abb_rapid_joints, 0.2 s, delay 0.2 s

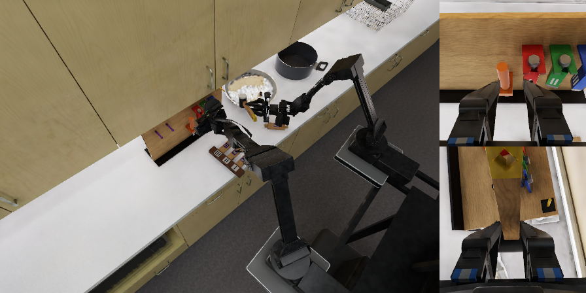R joints 5 42 30 -33 -67 -66, 515 -159 186, 83 54 -13, 24 -14 96, 22. L joints -26 39 -5 -80 -18 71, 614 65 223, 86 -9 -50, -11 -99 -2, 29. Camera 85 525 1132, 35 -39 -86, -75 -67 0
T_ROB_R: MoveAbsJ [4.7,41.7,30.3,-32.5,-67.1,-65.6], vmax, fine, tool0;
T_ROB_R: g_MoveTo 22.0;
T_ROB_L: MoveAbsJ [-25.9,38.8,-4.8,-80.3,-17.9,71.0], vmax, fine, tool0;
T_ROB_L: g_MoveTo 28.7;

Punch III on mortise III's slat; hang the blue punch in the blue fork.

T_ROB_R: MoveAbsJ [10.4,41.2,25.6,-11.0,-58.5,-59.5], vmax, fine, tool0;
T_ROB_R: g_MoveTo 7.1;
T_ROB_L: MoveAbsJ [-25.7,38.2,-4.1,-80.2,-17.9,70.8], vmax, fine, tool0;
T_ROB_L: g_MoveTo 29.2;
